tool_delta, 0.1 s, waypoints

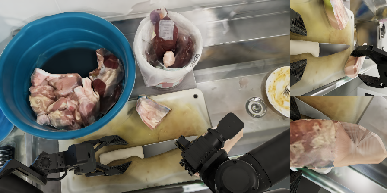R 155 821 57, 14 99 -2, 66 -11 -75, 95. L -52 828 87, 85 50 18, 20 1 -98, 53. Camera 854, 0 95 31, 100 0 0

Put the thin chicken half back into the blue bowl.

R502500468500500500499 L530506488500500501501
